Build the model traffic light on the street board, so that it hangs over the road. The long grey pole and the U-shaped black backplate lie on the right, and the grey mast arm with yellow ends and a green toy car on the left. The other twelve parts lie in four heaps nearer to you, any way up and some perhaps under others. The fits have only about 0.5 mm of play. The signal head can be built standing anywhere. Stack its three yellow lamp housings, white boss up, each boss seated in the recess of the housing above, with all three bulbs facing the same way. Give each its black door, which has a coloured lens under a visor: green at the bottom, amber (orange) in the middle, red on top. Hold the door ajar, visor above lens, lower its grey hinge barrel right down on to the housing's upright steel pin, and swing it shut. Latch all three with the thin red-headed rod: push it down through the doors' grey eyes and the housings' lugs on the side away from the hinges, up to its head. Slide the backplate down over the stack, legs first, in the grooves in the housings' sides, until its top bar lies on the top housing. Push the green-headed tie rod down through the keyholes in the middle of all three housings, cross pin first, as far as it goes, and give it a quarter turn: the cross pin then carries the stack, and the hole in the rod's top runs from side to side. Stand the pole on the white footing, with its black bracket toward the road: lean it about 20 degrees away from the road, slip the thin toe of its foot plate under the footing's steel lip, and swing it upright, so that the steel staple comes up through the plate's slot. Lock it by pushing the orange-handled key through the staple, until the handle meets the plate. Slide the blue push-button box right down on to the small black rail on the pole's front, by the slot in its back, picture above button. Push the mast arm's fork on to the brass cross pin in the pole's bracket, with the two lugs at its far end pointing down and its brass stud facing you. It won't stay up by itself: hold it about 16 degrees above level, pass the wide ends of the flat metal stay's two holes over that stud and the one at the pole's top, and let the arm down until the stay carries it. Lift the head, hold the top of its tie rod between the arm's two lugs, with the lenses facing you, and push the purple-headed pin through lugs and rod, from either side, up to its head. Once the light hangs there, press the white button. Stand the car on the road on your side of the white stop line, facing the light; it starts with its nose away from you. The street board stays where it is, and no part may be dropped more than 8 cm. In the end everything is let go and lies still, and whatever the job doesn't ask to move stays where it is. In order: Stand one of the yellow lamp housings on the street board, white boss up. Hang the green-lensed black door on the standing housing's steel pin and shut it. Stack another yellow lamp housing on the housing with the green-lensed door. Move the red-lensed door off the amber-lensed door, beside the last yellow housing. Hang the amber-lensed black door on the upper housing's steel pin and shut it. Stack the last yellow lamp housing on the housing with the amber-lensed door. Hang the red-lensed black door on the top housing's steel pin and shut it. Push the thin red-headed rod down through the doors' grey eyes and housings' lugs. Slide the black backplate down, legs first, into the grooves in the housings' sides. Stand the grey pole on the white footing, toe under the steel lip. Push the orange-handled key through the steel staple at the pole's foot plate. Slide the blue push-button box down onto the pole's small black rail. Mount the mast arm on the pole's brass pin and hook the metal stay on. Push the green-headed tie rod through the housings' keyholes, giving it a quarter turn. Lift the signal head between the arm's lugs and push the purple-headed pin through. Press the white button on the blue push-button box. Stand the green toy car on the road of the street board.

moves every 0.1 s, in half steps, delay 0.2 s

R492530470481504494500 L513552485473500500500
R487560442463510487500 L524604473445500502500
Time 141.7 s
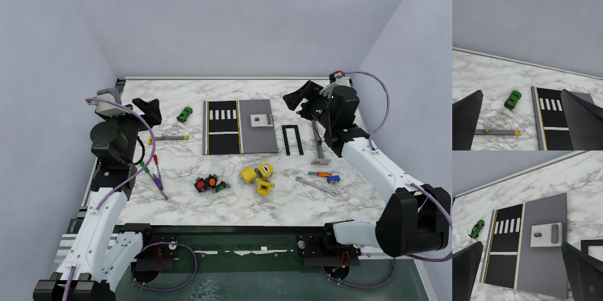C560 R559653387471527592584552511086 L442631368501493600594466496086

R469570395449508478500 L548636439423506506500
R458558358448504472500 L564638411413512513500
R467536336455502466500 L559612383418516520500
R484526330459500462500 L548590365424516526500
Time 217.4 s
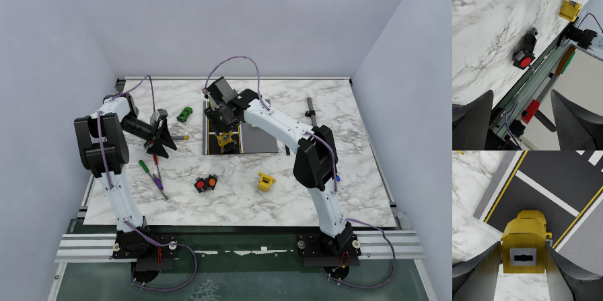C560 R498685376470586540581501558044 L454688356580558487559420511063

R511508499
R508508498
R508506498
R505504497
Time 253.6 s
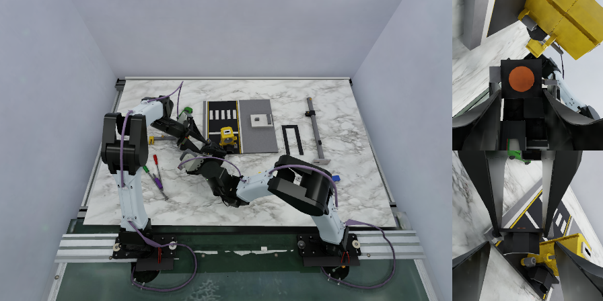C560 R484693361459519589555427541069 L482692364582556486556430545043

R499500498501500502460
R500496500501502502462
R500496500501502502463
R501498502501502502463
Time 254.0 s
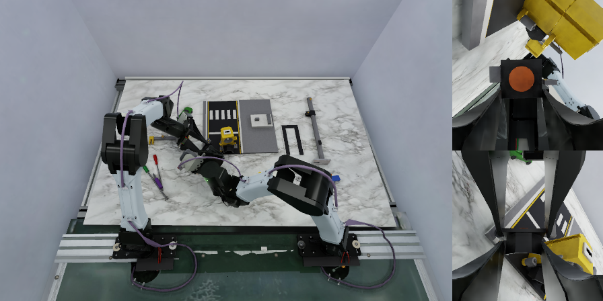C560 R484694361459519589555427541038 L482692364582556486555430545043

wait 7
R502496499
hold
hold
R503496501
R503496501
R503496501
L500500500500500500514
L500500500500500500514
R503496501 L500498500500500500514
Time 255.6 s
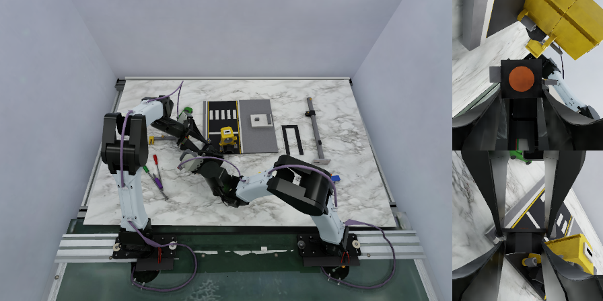C560 R484694361459519589555427541038 L482692364582556486555430544043

hold
R495500498 L501496502
R495500498 L501494502
R495500498 L487484504
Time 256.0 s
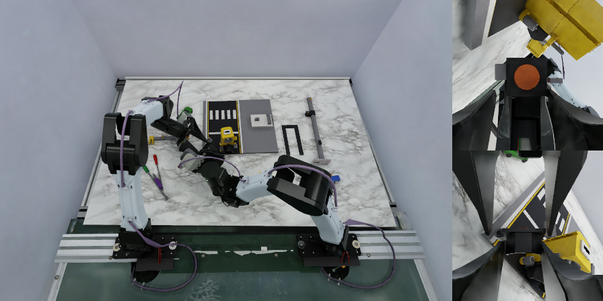C560 R485694361461518590556427539038 L482692364581556486556430545056

R495500498 L470472508
R495500498 L454460511
R495500498 L442456513
R492516470490504507490 L453470505
R492532442482514513490 L473486495
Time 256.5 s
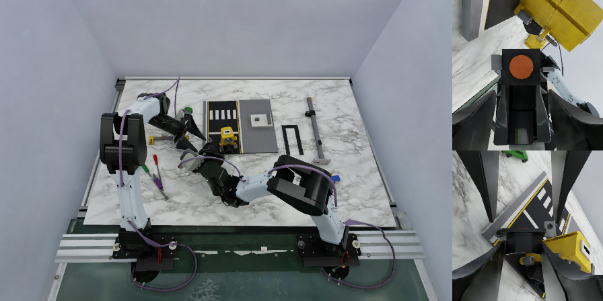C560 R485694361461518590556427539038 L478687366582556487555429543056

R504530416465526537490 L490496489
R515524395452534557490 L498500492
R548496425446542571490 L498500496
R580466463445548580490
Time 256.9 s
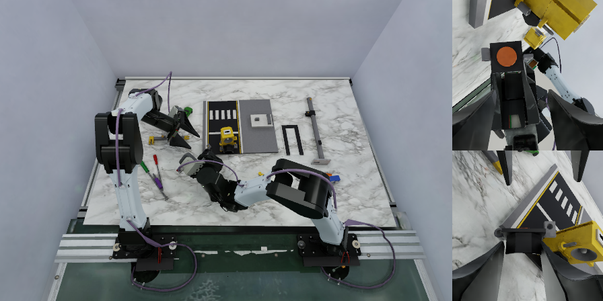C560 R482699351463526589565438545038 L474685365582556486555429544056

R612456506451552577490
R628464529453552572490
R625478555463544556490
R613486563469532542490
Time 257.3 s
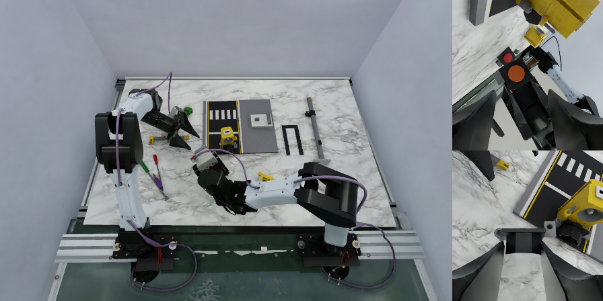C560 R491687349469531590590480538038 L474686365582556486556430545056

R575496563482522522490
R546506558492512506490
R518516529494504496490
R503514510496500495490
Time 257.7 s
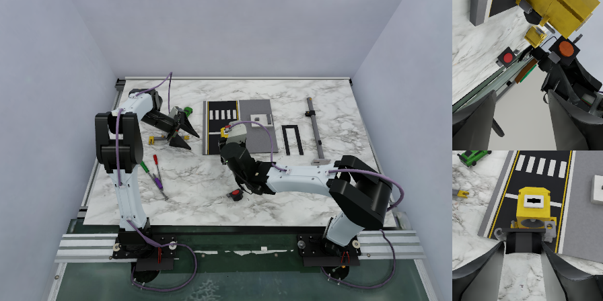C560 R506682363479534592598501522038 L474685365582556486556430544056

R496514500496498495490
R500514500497500495490
R500516500497500495490
R502516499497500495490
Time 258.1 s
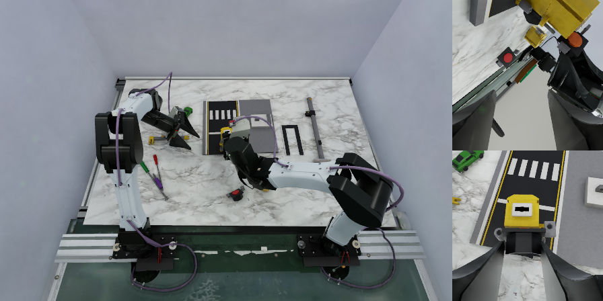C560 R506682364478534592597501522038 L474685365582556486556430544056

R502514499497500495490
R502508499
hold
hold
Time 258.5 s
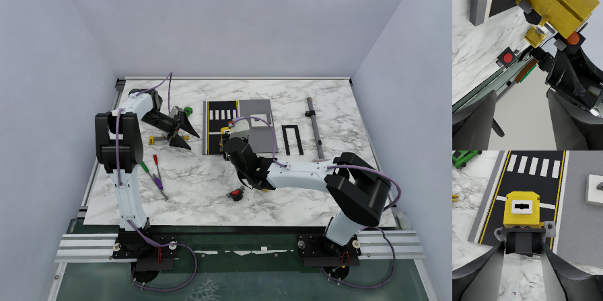C560 R506684364479535591597500522038 L474685365582556486556430544056

hold
L501512520532506502530
L504522540564510504530
L508520545597516506521
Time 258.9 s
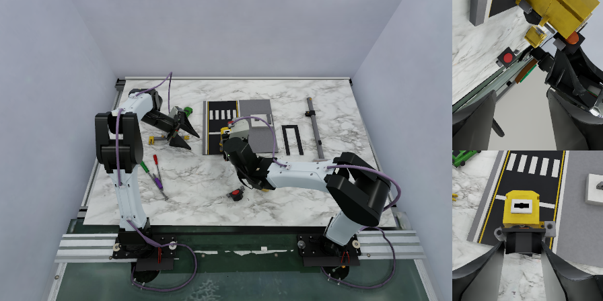C560 R506684364479536591597500522038 L474686365582556486556429544065

L513506540617520508500
L518482538628522507500
L524468540632524507500
L526468536630522506500
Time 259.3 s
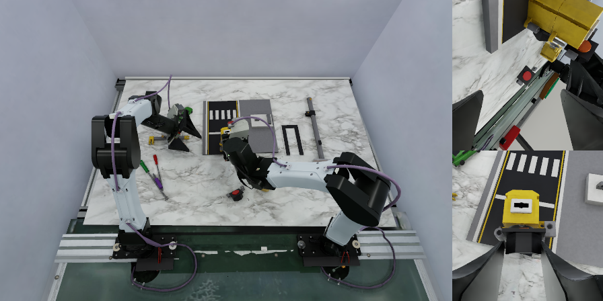C560 R506684364479536591597499523038 L474690368580560504560420511085

L525472532625520506500
L525470528625518506500
L524462526627516505500
L525454524624514504500
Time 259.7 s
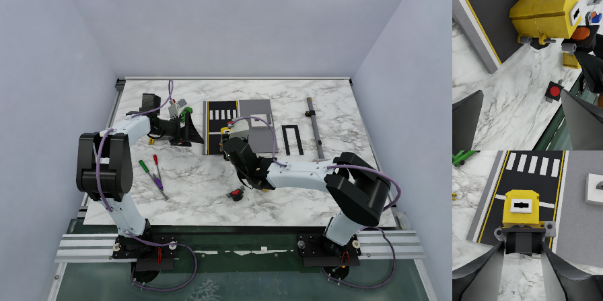C560 R506684364479536591597499523038 L477689367580555526561428466085

L524448522623512502500
L523444520619510502500
L522444514614510500500
L522442509609508500500
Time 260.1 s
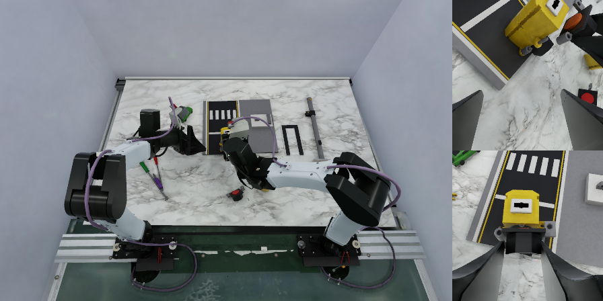C560 R506684364479536591597499523038 L479689364581540544559453434085

L521440506604506498500
L517448498592504497500
L515456495581504498500
L513492485551502500500
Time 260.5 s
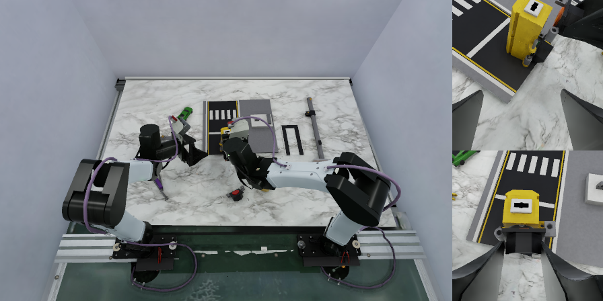C560 R506684364479536591597499523038 L481687362582521552556481419085

L512516479527502500500
L510508484518502500500
L507494492515502499500
L507480497517500498500
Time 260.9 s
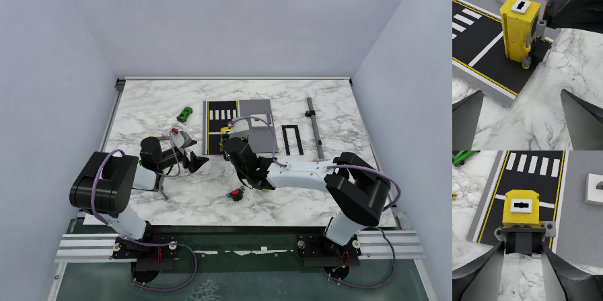C560 R506684364479536591597499523038 L482692359583516553555491417085

L505478497517500498500
L506482495514500497500
L505484493513500498500
L506486495511500499500
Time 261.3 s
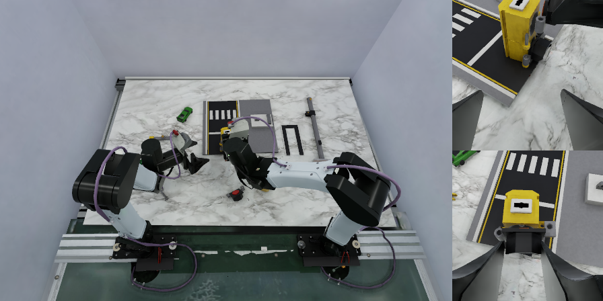C560 R506684364479536591597499523038 L482691360583514554555493417085

L504488498508500498500
L501490502506500499500
L499492503
hold
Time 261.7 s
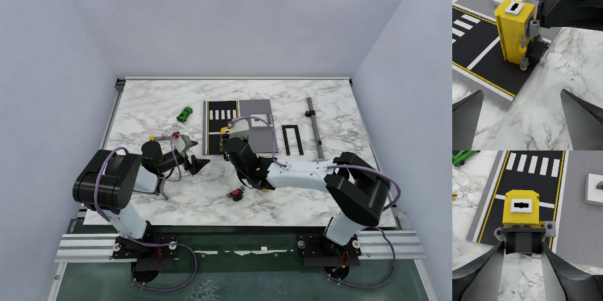C560 R506684364479536591597499523038 L482690359583512554555497416085

hold
hold
R504504498499512498490
R509506496498522496490
R506508495498528496490
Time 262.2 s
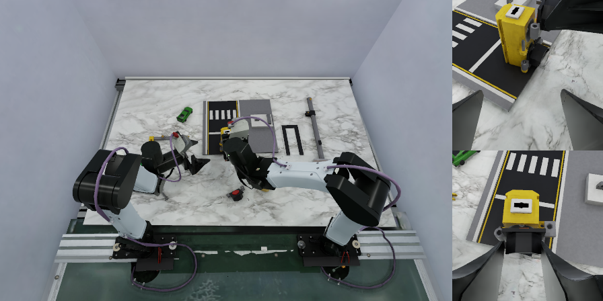C560 R506684364480536591598499522037 L482690359583511554555497416085

R505508491497530499490
R505508491498530501490
R507508492498530501490
R505506493500528500490
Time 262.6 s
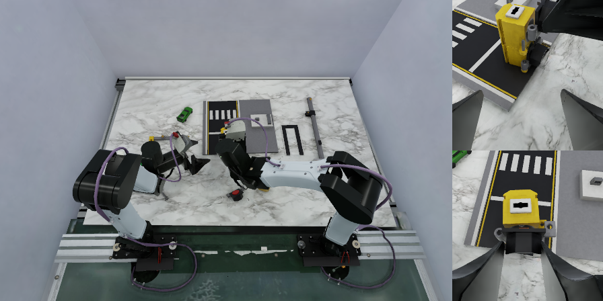C560 R505684364490536593599497512037 L482690359583511554555497416085

R505506491500528500490
R499502494500522500490
R495500494501516502490
R503502505500512500490
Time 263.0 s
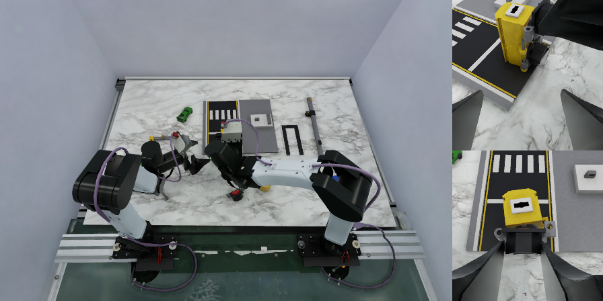C560 R503684363500536593600498501037 L482690359583512554555497416085

R510502515500510500490
R513504514500508500490
R514502511500508500490
R513502505500506500490
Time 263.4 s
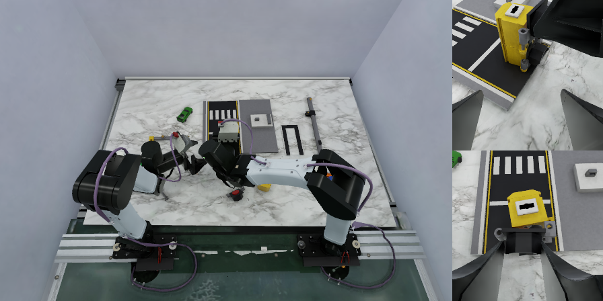C560 R501684364502535593600498499037 L482690359583512554555497416085

R513502505500506500490
R513502505500506500490
R513502505500506500490
R513502505500506500490
R512502505
R508500503
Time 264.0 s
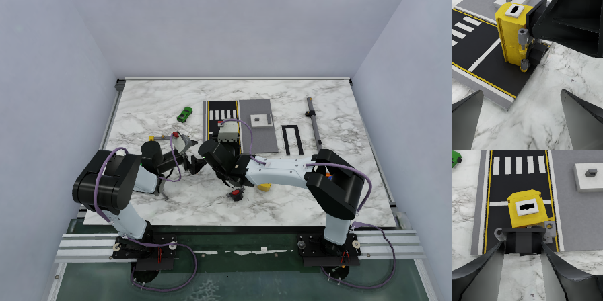C560 R502684364503535593600498498037 L482690359583512554555497416085

hold
hold
hold
hold
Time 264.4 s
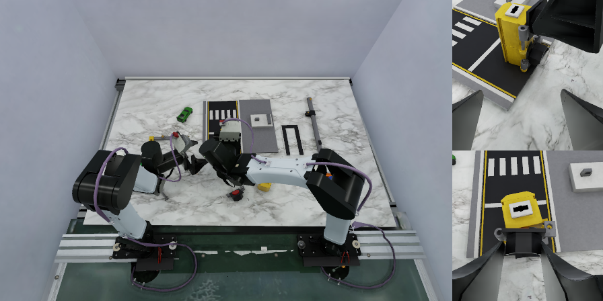C560 R503685365504535593600498496037 L482690359583512554555497416085

hold
R499498503
R502498504
R502498504
R502498504
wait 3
R498500501
R499500503
R499504503
R498508501
R500514500
